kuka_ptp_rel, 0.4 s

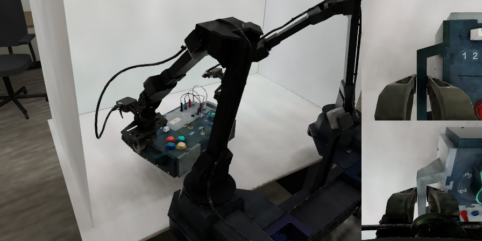R joints 37 10 26 -11 40 32, 329 -61 124, 24 4 -97, -20 98 -1, 15. L joints 4 -10 53 3 30 -11, 287 320 129, 29 7 -96, 21 -98 -1, 14. Camera -363 627 672, 69 -49 -53, -58 -82 0

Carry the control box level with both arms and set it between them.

R: PTP_REL {A1 -1.55, A2 -3.01, A3 4.29, A4 -0.08, A5 -1.10, A6 0.38}
R: GRIP(0.0)
L: PTP_REL {A1 -4.79, A2 0.20, A3 -0.23, A4 2.11, A5 0.27, A6 -4.94}
L: GRIP(0.0)
